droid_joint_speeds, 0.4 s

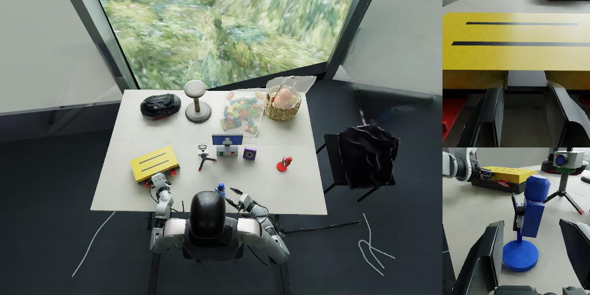R joints 20 -44 18 -18 30 -23 35, 196 -68 88, 56 83 -2, 83 -56 0, 46. L joints 7 28 7 -25 -39 27 33, 306 294 59, 86 40 -31, 42 -91 0, 30. Camera -144 -41 1193, 47 1 -88, 1 -100 0

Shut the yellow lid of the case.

[0.00, 0.00, 0.00, 0.00, 0.00, 0.00, 0.00, 0.43, 0.00, 0.00, 0.02, -0.01, 0.00, 0.02, -0.01, 0.79]
